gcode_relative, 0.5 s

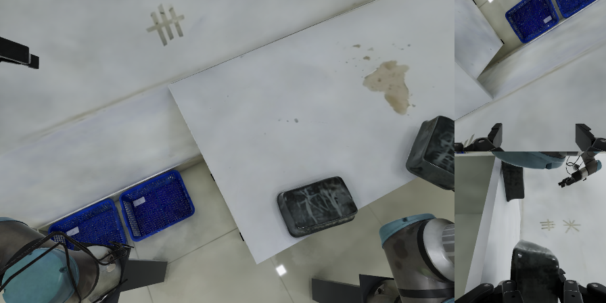R 327 -481 74, 44 90 0, 0 -1 100, 44. L 369 455 310, 47 -1 -88, 0 100 -2, 87. Camera 71 14 657, 40 7 -91, 11 -99 -3

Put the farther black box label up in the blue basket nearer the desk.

T1 G91 G1 X-17.9 Y128.9 Z68.8 A16.1 B11.1 C25.4 S4.0
